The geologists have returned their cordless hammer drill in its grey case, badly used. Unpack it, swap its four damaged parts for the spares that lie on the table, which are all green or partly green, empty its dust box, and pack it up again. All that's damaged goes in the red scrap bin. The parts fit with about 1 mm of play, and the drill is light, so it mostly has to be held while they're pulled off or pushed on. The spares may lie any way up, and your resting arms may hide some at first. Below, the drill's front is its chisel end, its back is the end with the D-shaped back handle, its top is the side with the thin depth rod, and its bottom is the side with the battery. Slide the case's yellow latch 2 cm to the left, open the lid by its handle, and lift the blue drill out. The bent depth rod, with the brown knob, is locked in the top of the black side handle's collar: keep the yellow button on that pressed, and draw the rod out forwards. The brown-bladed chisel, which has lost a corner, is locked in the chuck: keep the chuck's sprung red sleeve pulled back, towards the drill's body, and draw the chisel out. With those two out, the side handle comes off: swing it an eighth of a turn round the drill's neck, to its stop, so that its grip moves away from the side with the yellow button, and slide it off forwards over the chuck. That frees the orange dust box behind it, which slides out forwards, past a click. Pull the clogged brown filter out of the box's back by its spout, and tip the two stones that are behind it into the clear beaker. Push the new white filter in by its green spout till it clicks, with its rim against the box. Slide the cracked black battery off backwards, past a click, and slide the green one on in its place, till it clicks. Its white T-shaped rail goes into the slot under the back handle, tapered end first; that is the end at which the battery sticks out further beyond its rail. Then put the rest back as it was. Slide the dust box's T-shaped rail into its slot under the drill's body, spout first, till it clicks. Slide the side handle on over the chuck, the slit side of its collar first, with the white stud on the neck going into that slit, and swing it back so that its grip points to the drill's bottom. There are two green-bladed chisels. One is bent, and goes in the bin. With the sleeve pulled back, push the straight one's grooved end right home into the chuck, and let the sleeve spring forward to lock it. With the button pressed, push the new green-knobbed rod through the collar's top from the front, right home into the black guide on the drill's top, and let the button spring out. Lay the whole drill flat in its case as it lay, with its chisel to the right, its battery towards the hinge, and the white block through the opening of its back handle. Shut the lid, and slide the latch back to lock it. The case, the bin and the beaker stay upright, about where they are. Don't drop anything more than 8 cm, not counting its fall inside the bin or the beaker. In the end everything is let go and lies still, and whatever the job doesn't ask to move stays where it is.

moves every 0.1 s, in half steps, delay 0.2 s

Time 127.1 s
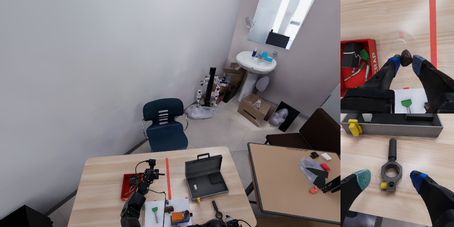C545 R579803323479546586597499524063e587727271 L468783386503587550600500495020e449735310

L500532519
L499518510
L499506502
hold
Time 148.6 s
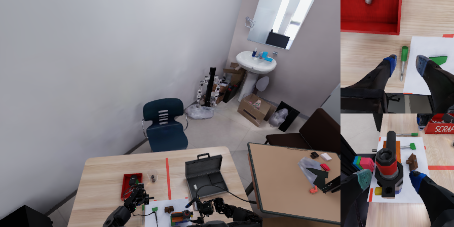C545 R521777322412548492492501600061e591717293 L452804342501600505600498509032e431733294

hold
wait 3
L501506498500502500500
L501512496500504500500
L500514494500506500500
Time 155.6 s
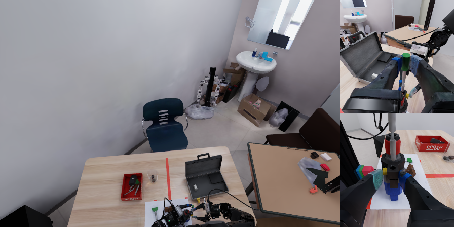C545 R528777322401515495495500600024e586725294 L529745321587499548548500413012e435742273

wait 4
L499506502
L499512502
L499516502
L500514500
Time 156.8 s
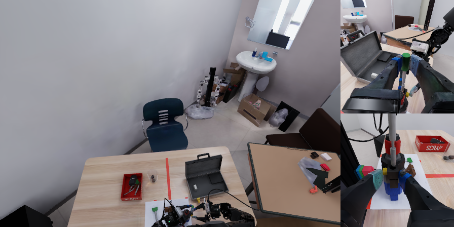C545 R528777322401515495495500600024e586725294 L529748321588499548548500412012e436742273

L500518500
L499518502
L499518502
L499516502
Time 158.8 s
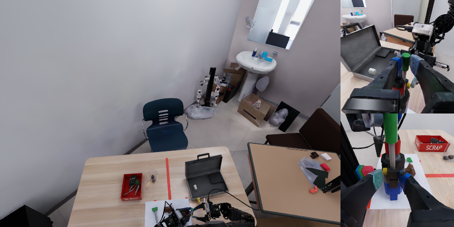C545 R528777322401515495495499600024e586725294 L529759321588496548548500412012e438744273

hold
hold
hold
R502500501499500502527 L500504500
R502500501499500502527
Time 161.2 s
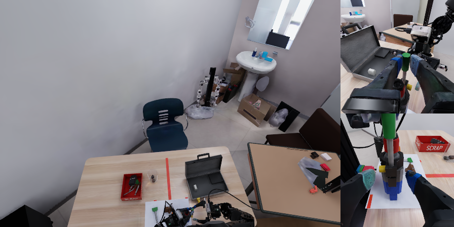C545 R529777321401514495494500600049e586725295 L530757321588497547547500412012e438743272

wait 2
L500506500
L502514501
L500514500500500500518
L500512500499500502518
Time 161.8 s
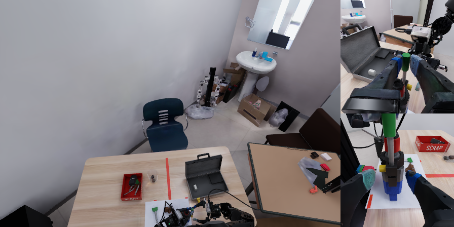C545 R529777321401514495494500600049e586725295 L530757321588495548548500412012e438743272

L498512499499500504514
L498514499
L482514490
L465514479
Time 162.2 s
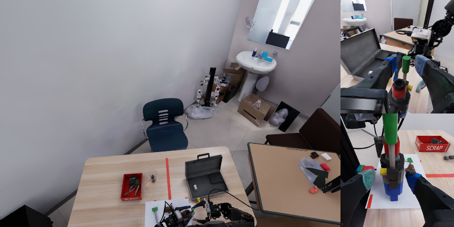C545 R529777321401514495494500600049e586725295 L530757321588494548548500412028e438743272

L443520476491496508500
L433520479487492508500
L430520508471480516500
L434522532458470524500
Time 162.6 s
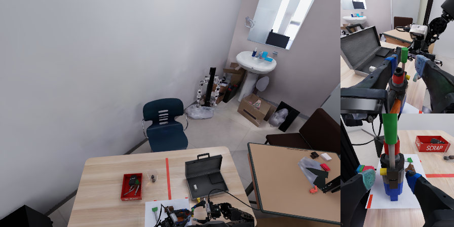C545 R529777321401514495494500600049e586725295 L521758317587496549549497413028e432739269

L437518548451466526500
L438516551447464524500
L436516550449462525500e497496497
L437516548449464525500e508510507
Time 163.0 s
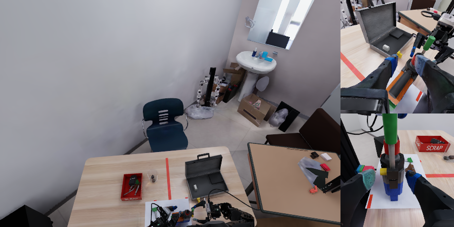C545 R529777321401514495494500600049e586725295 L508761326571528565570480432028e427734267

L438530540447462524500
L441540531448462522500
L442560514448462522500
L441576501447462524500
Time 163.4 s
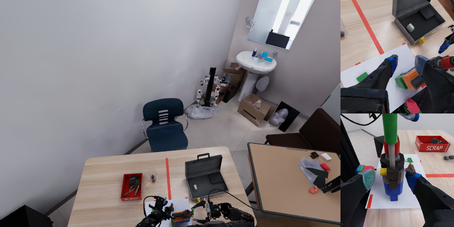C545 R529777321401514495494500600049e586725295 L495767333545562564589474462028e428736269

L440592490445462524500e546538507
L439596488445462524500e569548490
L442602478442458522500
L443602474442460522500
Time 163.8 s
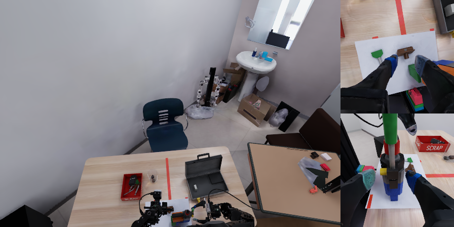C545 R529777321401514495494500600049e586725295 L484781334518586548598482495028e436742273

L455594478452468515500
L463582490466476512500
L478566490478488507500e547516497
L491550495489494502500e549516485
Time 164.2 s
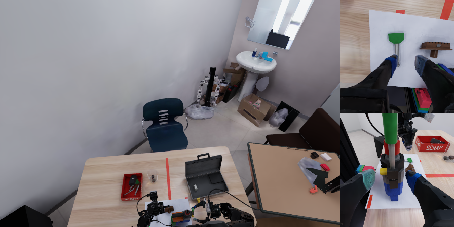C545 R529777321401514495494500600049e586725295 L475799331499597522598496519028e447748274

L499530489492498497500
L498520482492500499500
L497508490
L498508489
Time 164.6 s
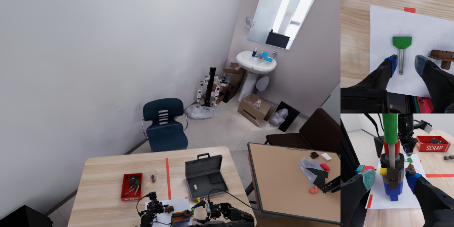C545 R529777321401514495494500600049e586725295 L474804333498598521598497522028e453750274

L499506489
L499506489
L499506491
L500504494
L499502496
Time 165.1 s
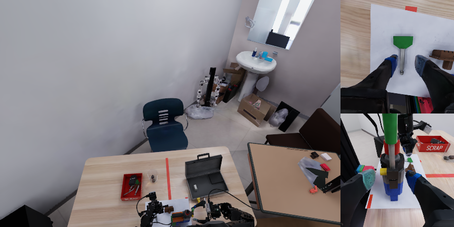C545 R529777321401514495494500600049e586725295 L474805332498598520598498522028e453750273

hold
hold
hold
L499506497
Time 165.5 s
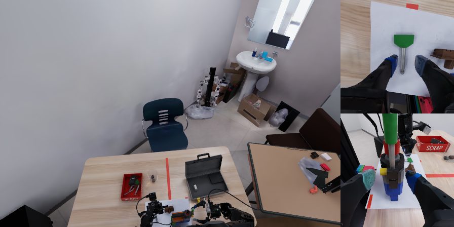C545 R529777321401514495494500600049e586725295 L474805331498598519598498522028e453750273

L499510496
L498514493
L499510496e529506484
L499510497e533506484
L503512497
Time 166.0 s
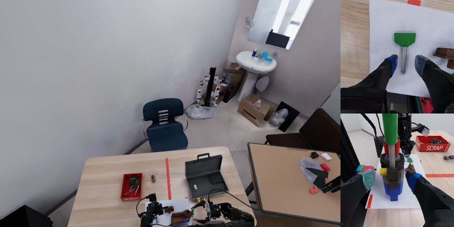C545 R529777321401514495494500600049e586725295 L473807331497598519598499521028e454750272

L499516497
L498510499
L497510501
L499512502e517502499
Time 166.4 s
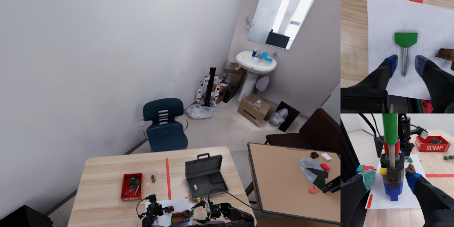C545 R529777321401514495494500600049e586725295 L474809330498598518598498522028e458750270

L499516504e519502500
L501512503
L499510502
L501512504
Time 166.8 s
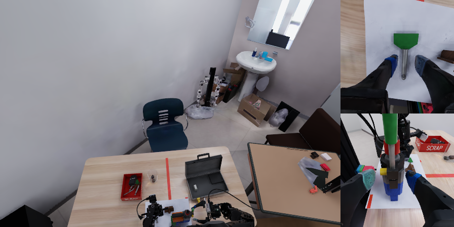C545 R529777321401514495494500600049e586725295 L474812329498598517598498522028e460751270

L499514504
L499510504
L500500500
L500500500
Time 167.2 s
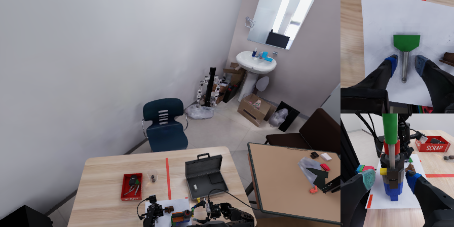C545 R529777321401514495494500600049e586725295 L474813330498598519598498522028e460751270

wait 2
R489490501502500494500 L499498502
R478478501501500490500
R468462500501500490500 L500498500500500500471
R465460497502500488500 L501498498500500500471
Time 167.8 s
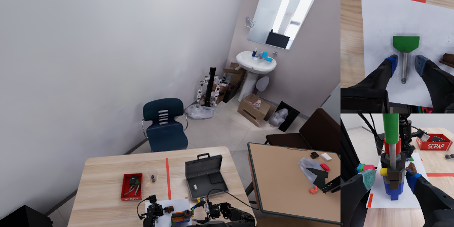C545 R527776322402519494494500600049e587723294 L474813330498598519598498522028e460751271

R470464496501498490500 L499498502500500500484
R476470496500498494500 L497498501500500500491
R488484498 L499498502500500500491
R496492499 L500500500500500500491
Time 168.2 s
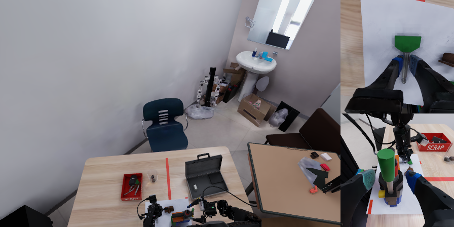C545 R522771321404526494494500600049e590719292 L474813330499598518598497522009e460751271

hold
hold
L500478500
L500458500
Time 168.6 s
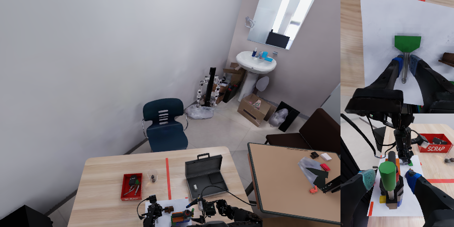C545 R521769321404526494494500600049e591718292 L474813330499598518598497522009e460751270

L508430509511504498491
L518414510521510494491
L539396515539522486491
L554386523553530482491
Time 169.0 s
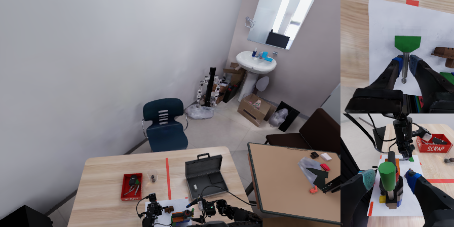C545 R521769321404527494494500600049e591718292 L475801331501597523598495519009e458750268

L564382524558534480491
L564380522558534478491
L562380521558534478491
L561380519558534480491
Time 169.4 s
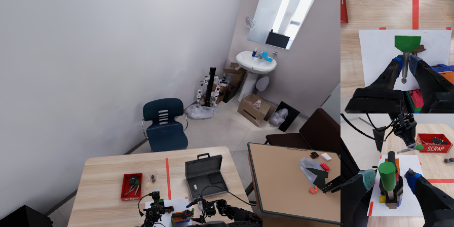C545 R521769321404527494494500600049e591718292 L486779336522581554597479493009e454748260

R500500500500500500461 L564396505560534480491e485482463
R500500500500500500461 L565412488560536480491e481476456
R500500500500500500474 L566440468553536480491
R500500500500500500487 L564452461553534480491
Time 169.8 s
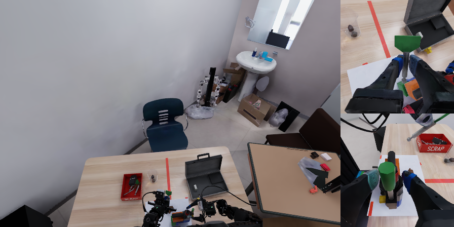C545 R521769321404527494494500600024e591718292 L499758337547549574588476460009e450744253

R500500500500500500487 L566464451551534480491
R500500500500500500487 L567472447551534480491
L564472450549534481491
L561474451548534483491
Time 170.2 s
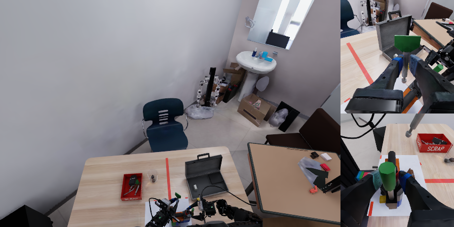C545 R521769321404527494494500600025e591718292 L510748331566514574575484436009e447740248

R500506500 L548488464539526486491
R500510500 L534506474527518488491
R500512500 L519524487513510494491
R500514500 L508534496503504497491
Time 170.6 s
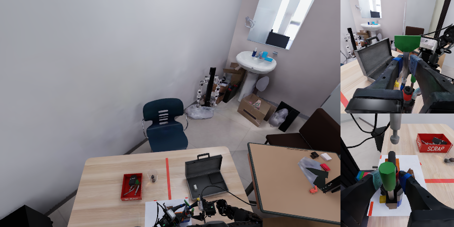C545 R521769322404526494494500600025e591718292 L521744321580483558558500419009e446741251

R500514500 L503522499
R500514500 L503508499
R500510500
R500506500 L502496501
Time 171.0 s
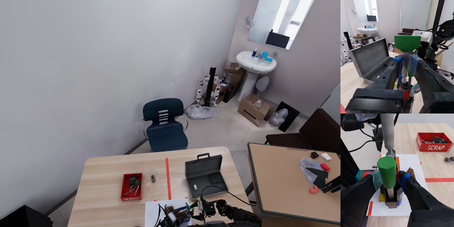C545 R521771322404526494494500600025e590719292 L522749321581483556557500418009e446743252

R500504500 L502496501
R500504500 L500496500
R500504500
R500504500
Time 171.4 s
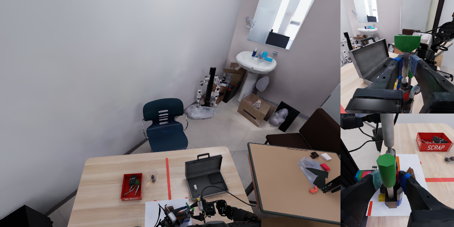C545 R521771322404526495494500600024e590719292 L522749321581482556557500418009e447743252

R500504500
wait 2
L503506499
L504512499
L506510500
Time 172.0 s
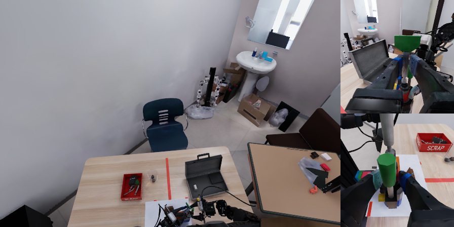C545 R521771322403525495494500600024e590719292 L522749321581481556557500418009e447743252

L504510501
L502512501
L500512500
L500512500
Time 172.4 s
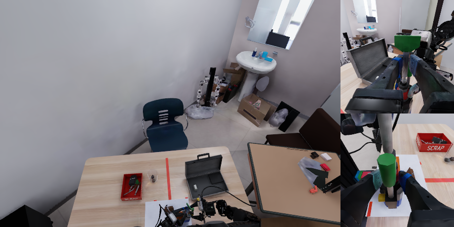C545 R521771322403525495494500600024e590719292 L523751321581481555556500417009e447743253

L500514500
L502514501
L502516501
L502522501
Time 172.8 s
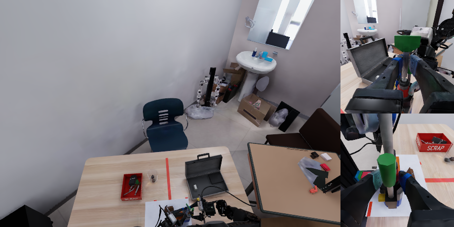C545 R521771322403525495495500600024e590719292 L523752321581479556557500418009e448744253

R501504498 L500500500500500500491
R501504498 L500500500500500500491
R501504498
R499504496
